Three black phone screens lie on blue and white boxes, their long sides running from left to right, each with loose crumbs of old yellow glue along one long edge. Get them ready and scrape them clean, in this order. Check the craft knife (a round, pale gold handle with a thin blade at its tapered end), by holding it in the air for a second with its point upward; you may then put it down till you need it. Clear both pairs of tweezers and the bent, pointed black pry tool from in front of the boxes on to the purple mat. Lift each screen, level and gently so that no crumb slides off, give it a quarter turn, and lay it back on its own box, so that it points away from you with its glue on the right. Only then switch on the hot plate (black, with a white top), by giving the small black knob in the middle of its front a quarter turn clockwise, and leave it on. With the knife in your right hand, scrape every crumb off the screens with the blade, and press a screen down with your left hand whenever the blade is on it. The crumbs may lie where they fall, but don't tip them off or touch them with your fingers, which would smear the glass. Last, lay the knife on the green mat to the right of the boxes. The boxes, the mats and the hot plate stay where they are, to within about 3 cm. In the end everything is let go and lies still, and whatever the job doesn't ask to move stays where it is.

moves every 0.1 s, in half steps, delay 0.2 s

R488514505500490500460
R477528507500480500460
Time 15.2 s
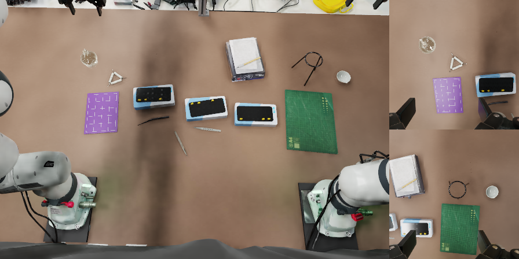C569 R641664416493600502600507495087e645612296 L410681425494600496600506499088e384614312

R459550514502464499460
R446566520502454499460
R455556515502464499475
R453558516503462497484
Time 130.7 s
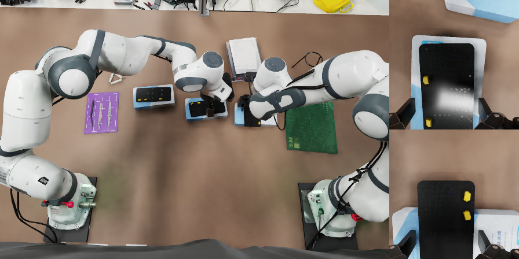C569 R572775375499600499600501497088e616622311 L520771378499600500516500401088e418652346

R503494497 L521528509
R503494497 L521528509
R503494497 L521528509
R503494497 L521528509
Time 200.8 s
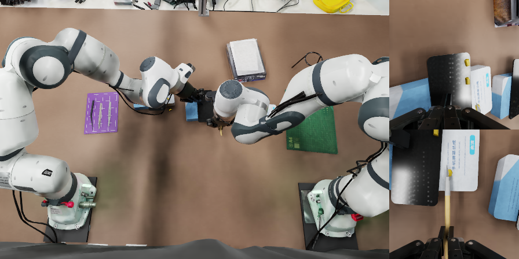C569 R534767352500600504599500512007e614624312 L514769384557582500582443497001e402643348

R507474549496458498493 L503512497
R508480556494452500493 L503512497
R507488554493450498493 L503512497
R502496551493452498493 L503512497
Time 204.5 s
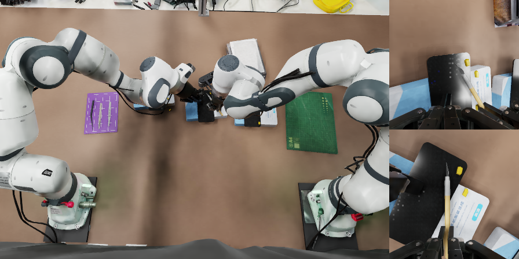C569 R533769375499600502587500550007e614631323 L514769384557582500582443497001e402643348

L503512497
L503512497
R500498503501524502493 L503512497
R500498503501548502493 L503512497
R500498503501570502493 L503512497
R499498498500580503493 L503512497
R496496495500562503493 L503512497
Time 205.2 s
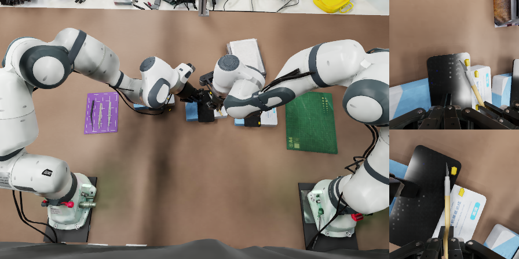C569 R533769375500600502592500539007e613631323 L514769384557582500582443497001e402643348

R495494491497544503493 L503512497
R497476490497528503493 L503512497
R499460490497518503493 L503512497
R499462490498514501493 L503512497
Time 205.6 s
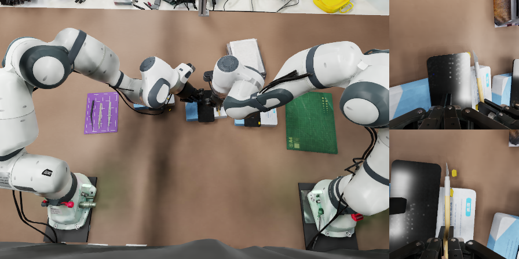C569 R533769376500600503599500514007e612631322 L514769384557582500582443497001e402643348

R504464489498512501493 L503512497
R505470485497510500493 L503512497
R507474484497510500493 L503512497
R509476482496508498493 L503512497
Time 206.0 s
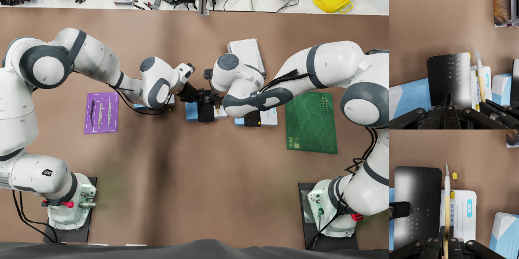C569 R532768377499600504599501511007e612631322 L514769384557582500582443497001e402643348

R509476482497508500493 L503512497
R508476485499508498493 L503512497
R508482488 L503512497
R509492489 L503512497
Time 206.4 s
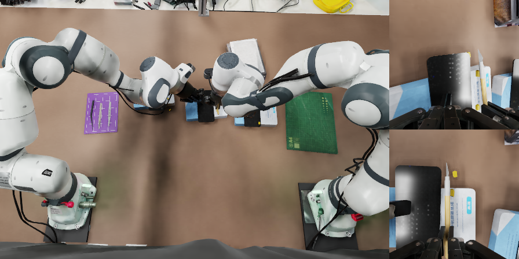C569 R532766376499600502600501508007e612630321 L514769384557582500582443497001e402643348

R509500492 L503512497
R507506496 L503512497
R503506500 L503512497
R497504503 L503512497
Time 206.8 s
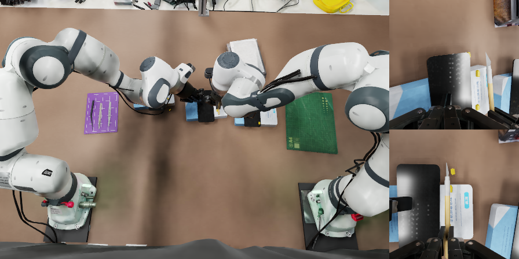C569 R533764375500600503600500506007e613628319 L514769384557582500582443497001e402643348

R495502504 L503512497
R493502504 L503512497
R493502504 L503512497
R494502502 L503512497
R494502502 L503512497
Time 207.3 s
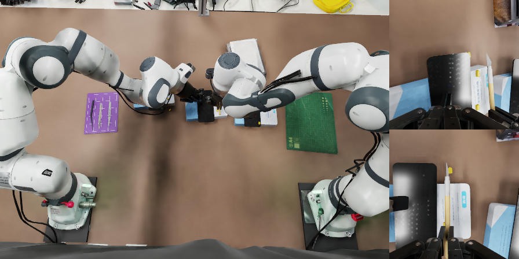C569 R533764375500600503600500506007e613628319 L514769384557582500582443497001e402643348

R496502501 L503512497
R498504501 L503512497
R498504501 L503512497
R498504501 L503512497
L503512497
R498504501 L503512497
L503512497
R502480499498498501493 L503512497
R505456496 L503512497
R527444479497492500493 L499498496
R554436465497486500493 L495482494
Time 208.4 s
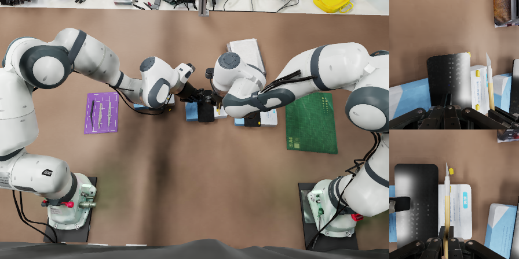C569 R533764375500600503600500506007e613628318 L514769384557582500582443497001e402643348

R573438453497482497493 L492472494
R593448442499480496493 L508456494
R602458434498478494493 L522440492
R606464430499478496493 L533428493
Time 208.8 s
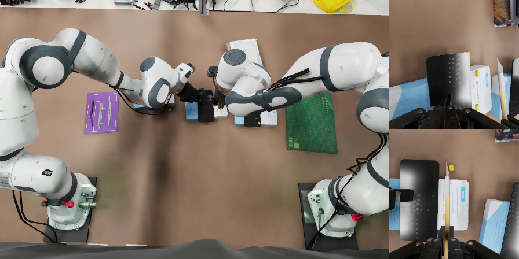C569 R536758372498600501599502511007e617624314 L515769384557582500582443497001e402643348

R582472448499484496493 L525438492
R579474451500484497493 L543448489
R576478451500482500493 L562458487496496501500
R582480446500480500493 L581466487494496502500
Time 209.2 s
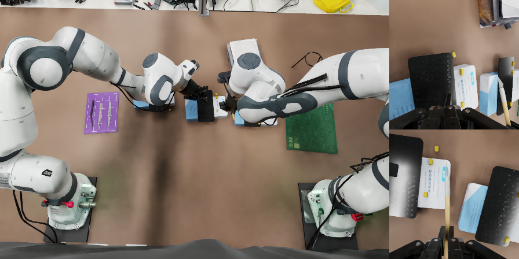C569 R549755363500600499598500520007e623617305 L520762384558581499581442495001e404641346

R573480456500484500493 L569472491494496502500
R576480454502482499493 L574478495496496501500
R579482451503482500493 L580482498496494501500
R585484446503480500493 L588486499496494501500
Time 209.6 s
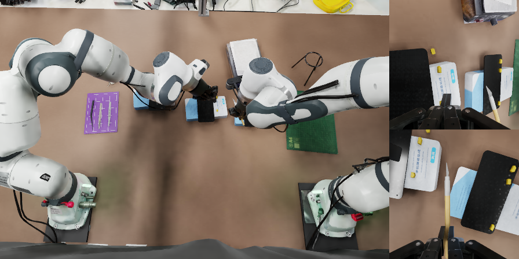C569 R556755357500600496597501526007e627615299 L530759381558582499581442495001e410641343

R573484456503482500493 L575492499496496501500
R575486455504482499493 L582498498494496500500
R576488454503482500493 L587504500494496500500
R583492450503480500493 L595506503494496500500
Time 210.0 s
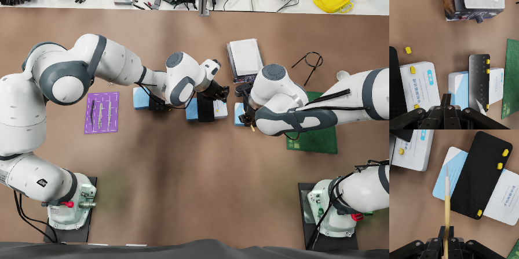C569 R566755350501600495594501534007e630612291 L541758380557582500582443495001e418643339

R570492459503482500493 L580506505494496500500
R571496460504484499493 L585510504
R570500459503482500493 L586514505
R567502456503482500493 L587516507
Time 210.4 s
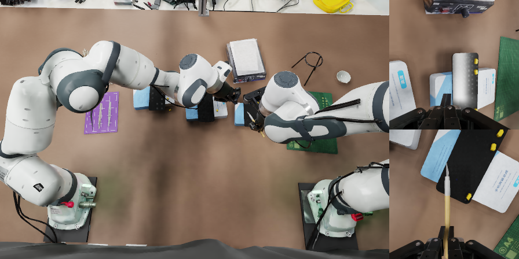C569 R576757343502600494591501541007e634611283 L554759378558582499582442496001e427649337

R555500463504484502493 L573512509
R539508472504488502493 L554522511
R527516479504490502493 L536530514
R518522484503492503493 L521534516
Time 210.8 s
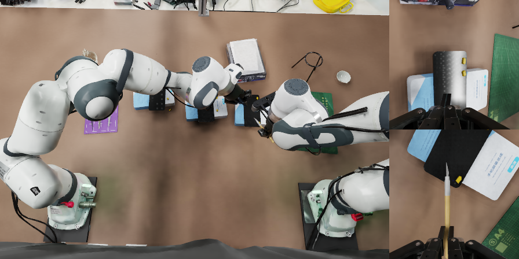C569 R584759339503600493589501546007e635610279 L564761377558582499581442497001e434655336

R511518488501492502493 L514526517
R505520490500494503493 L510520515
R499522493500494503493 L509514513
R496524495498494501493 L506512510
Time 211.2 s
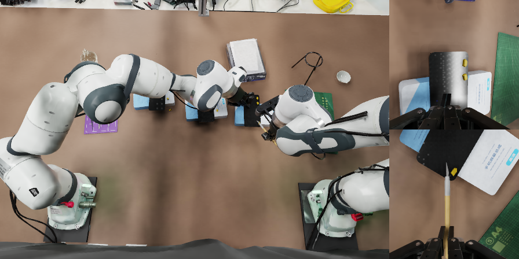C569 R587762337503600495588500548007e636610278 L567767378558582499582442497001e437661336

R495520494498494501493 L506506510
R495514497498494501493 L505506512
R495510497 L505508512
R496506498 L503512510
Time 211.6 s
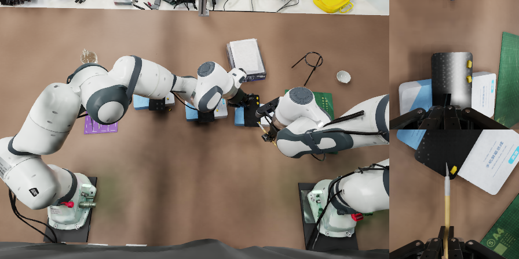C569 R588765336502600496588500548007e635610280 L568769378558582498582442497001e437663336

R496504498 L503514510
R497504497 L503514510
R497504497 L502514509
R497504497 L501514510
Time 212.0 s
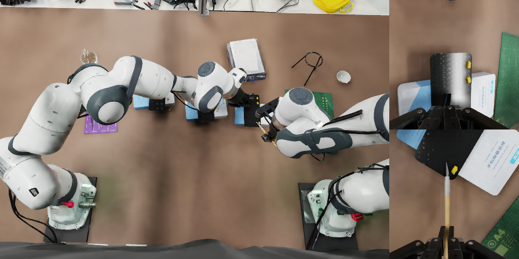C569 R587765336502600496587501549007e635610281 L568769378558582499581442497001e438663336

L501514510
L501514510
L499514508
L498514507
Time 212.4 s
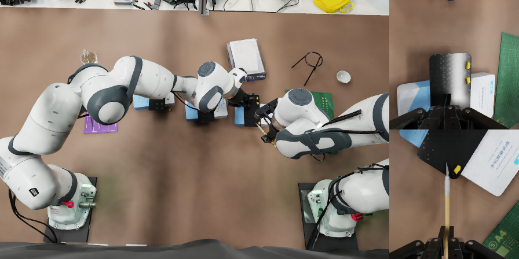C569 R587765336502600495587501550007e634610282 L568769378558581499581442497001e438663336

L498514507
L498514507
R498504501 L498514507
R497512503 L498514507
R497512503 L498514507
R498510501 L497514505
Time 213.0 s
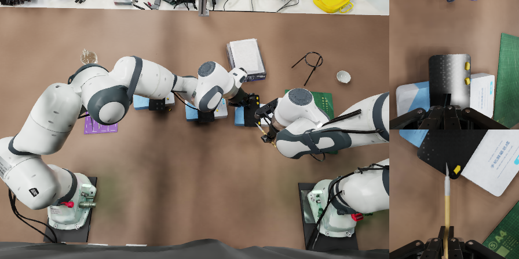C569 R587766336501600495587501550007e634610282 L568769378558581499581442497001e438664336

R501508502 L497514505
R500502503 L497514505
L497514505
L497514505
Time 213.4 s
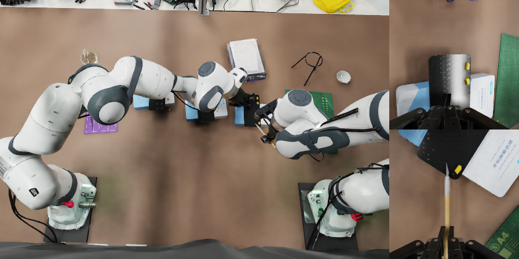C569 R587767336501600495587502550007e633611284 L568769378558581499581442497001e438664337

L497514505
L497514505
R500500503500524497493 L497514505
R500500503500546497493 L497514505
R500500503499562496493 L497514505
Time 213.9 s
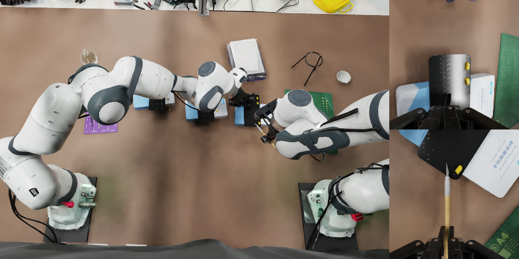C569 R587767336501600495587501550007e633611284 L568769378558581499581442497001e438664337

R500500503499568496493 L497514505
R501500502499554496493 L497514505
R501500502500538497493 L497514505
R501486504499518498493 L497514505
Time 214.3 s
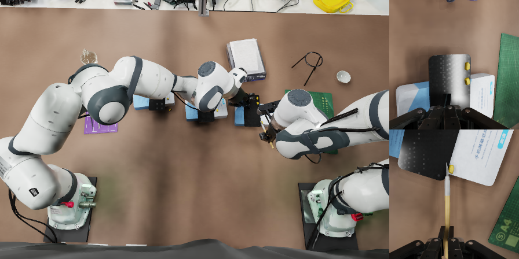C569 R587767336501600495597500523007e633611284 L568769378558581499581442497001e438664337

R501470510499506498493 L497514505
R502470540499488498493 L497514505
R505472567500472500493 L497514505
R509478563500474500493 L497514505
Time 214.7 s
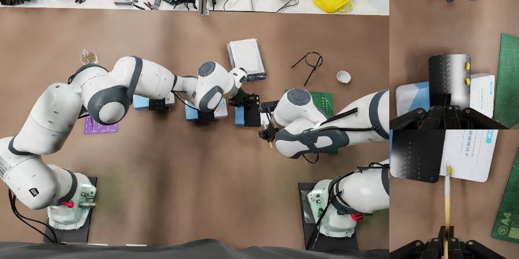C569 R586766337502600495599499514007e633611284 L568769378558581499581442497001e438664337

R511488572498468501493 L497514505
R510498576496462501493 L497514505
R506502563494466500493 L497514505
R503506568494466500493 L497514505
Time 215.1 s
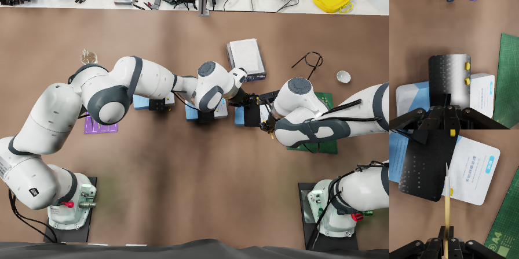C569 R587763347502600497596499527007e634611286 L568769378558581499581442497001e438664337

R500508574494462500493 L497514505
R500514558494470500493 L497514505
R500520540494480500493 L497514505
R500526518494490500493 L497514505
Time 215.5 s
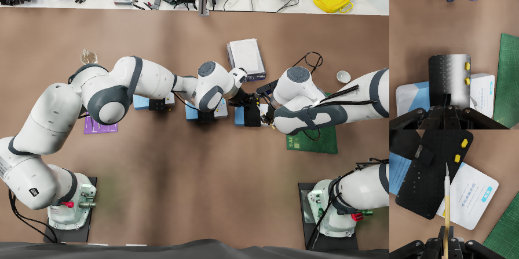C569 R588763357502600497590500544007e633612294 L568769378558581499581442497001e438664337

R500528506497494500493 L497514505
R498518501 L497514505
R500508503 L497514505
L497514505
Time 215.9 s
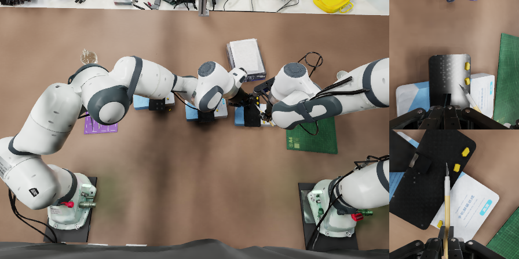C569 R588767361502600495587500549007e632614300 L568769378558581499581442497001e438664337

L497514505
L497514505
L497514505
R500502500499522498493 L497514505
R500502500499544498493 L497514505
R500502500500564497493 L497514505
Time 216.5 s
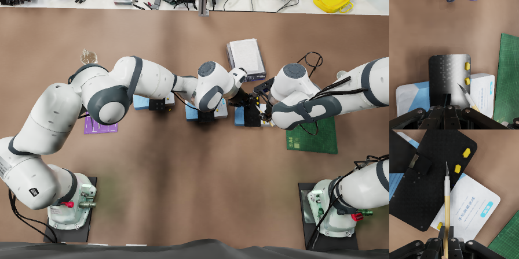C569 R587768361502600495588500548007e631614301 L568769378558581499581442497001e438664337

R500500500500574497493 L497514505
R497500500500558497493 L497514505
R496498498502540499493 L497514505
R494482500500520500493 L497514505
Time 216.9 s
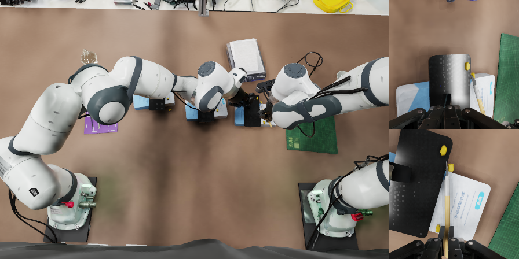C569 R588768361502600495598499522007e632614301 L568769378558581499581442497001e438664337

R493466501500506500493 L497514505
R491466508500488500493 L497514505
R492468512498472501493 L497514505
R496472517500458503493 L497514505
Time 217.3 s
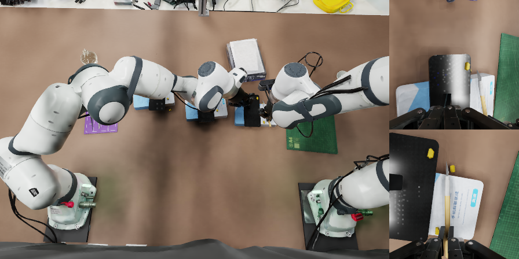C569 R588767362502600495599498513007e632614302 L568769378558581499581442497001e438664337

R497476518500452503493 L497514505
R500480518498452501493 L497514505
R500484518497452503493 L497514505
R500496516497464500493 L497514505
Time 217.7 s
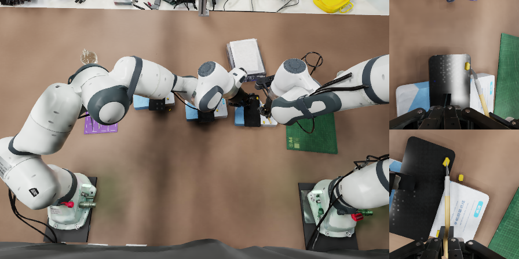C569 R587766365502600496595500532007e632614302 L568769378558581499581442497001e438664337

R501508510497478500493 L497514505
R501518504497488500493 L497514505
R498524501497494500493 L497514505
R498518504 L497514505
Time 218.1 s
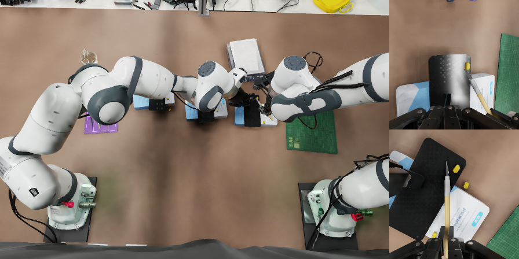C569 R587766367502600496588500548007e632615303 L568769378558581499581442497001e438664337

R497510505 L497514505
R497502505 L497514505
R497500503 L497514505
L497514505
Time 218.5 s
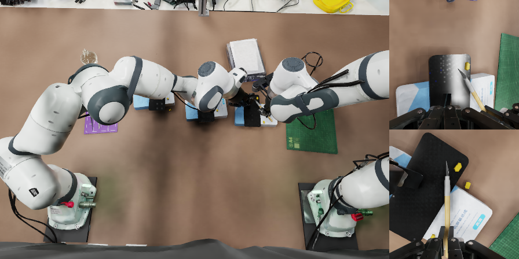C569 R588768367502600495587500549007e631616305 L568769378558581499581442497001e438664337

L497514505
L497514505
R498500501500522500493 L497514505
R500500500502548499493 L497514505
R500500500500568497493 L497514505
R496498498502578496493 L497514505
R493498495500562497493 L497514505
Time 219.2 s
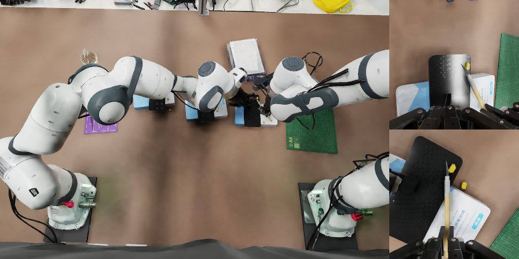C569 R588768368502600495594500535007e631616306 L568769378558581499581442497001e438664337

R490498495502544499493 L497514505
R490480495500524500493 L497514505
R490464495500514500493 L497514505
R492464494500510500493 L497514505
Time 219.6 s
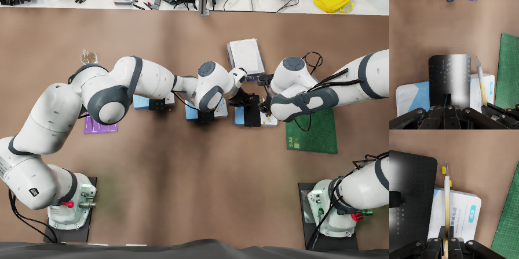C569 R588769368503600495599498511007e631616306 L568769378558581499581442497001e438664337

R494466490500508500493 L497514505
R495470485500508500493 L497514505
R496472483500508500493 L497514505
R496472483500508500493 L497514505
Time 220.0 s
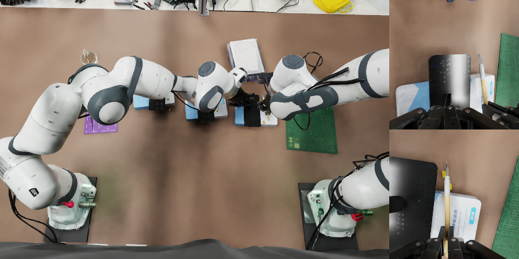C569 R588768369502600495599498510007e631616306 L568769378558581499581442497001e438664337

R496472483500508500493 L497514505
R497474484500506500493 L497514505
R500480487 L497514505
R502488490 L497514505
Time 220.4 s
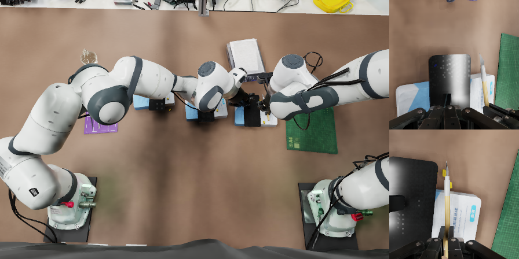C569 R587766369503600495600498509007e631615305 L568769378558581499581442497001e438664337

R506498492 L497514505
R506504495 L497514505
R504506499 L497514505
R500504503 L497514505
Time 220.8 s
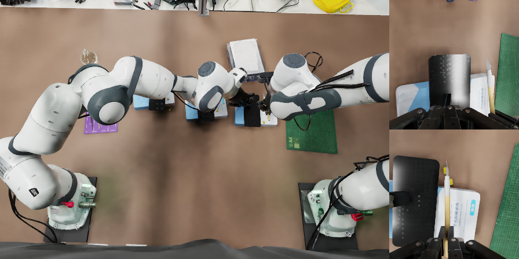C569 R587764367503600495600498507007e632614301 L568769378558581499581442497001e438664337

R497504505 L497514505
R495502504 L497514505
R495502504 L497514505
R495502504 L497514505
R495504504 L497514505
R495504504 L497514505
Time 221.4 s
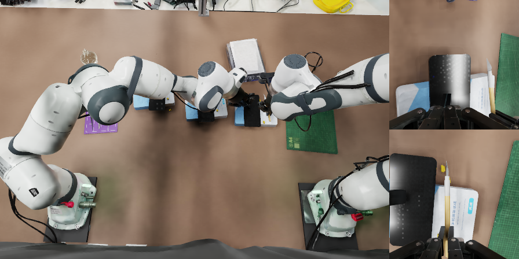C569 R588764367503600495600498507007e632614301 L568769378558581499581442497001e438664337

R497504503 L497514505
R497504503 L497514505
R498504501 L497514505
R498504501 L497514505
R498504501 L497514505
R498504501 L497514505
R501478502 L497514505
R505452503 L497514505
R534440506501492502493 L497514505
R563432509503484500493 L497514505
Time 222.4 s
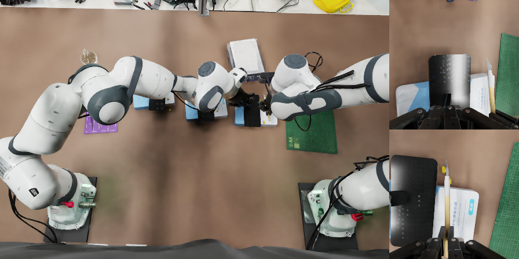C569 R587763367502600495600498507007e632614300 L568769378558581499581442497001e438664337

R584432510504482502493 L497514505
R605446506506482500493 L494502505
R614458498506480500493 L491490502
R615468494504478499493 L488480502
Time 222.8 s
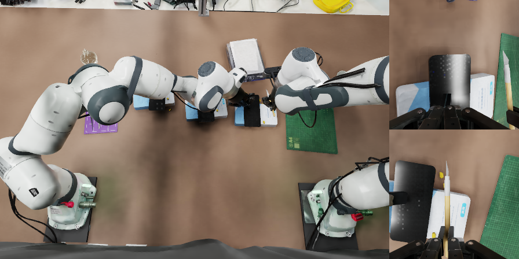C569 R593757371501600496599500514007e635612296 L568769378558581499581442497001e438664337

R590474492504484499493 L487478500
R587480494506484500493 L486460502
R590484497506482500493 L484444500
R601486501507478502493 L483428501
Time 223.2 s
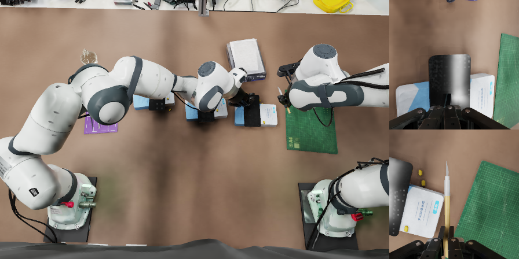C569 R608755372501600498597500525007e639611290 L568769379558581499581442497001e438663336

R585486498506482500493 L480434498
R587490500507482502493 L467434492497500508540
R588494499507480502493 L454436489496500511540
R597498499507478502493 L444432490498498513540
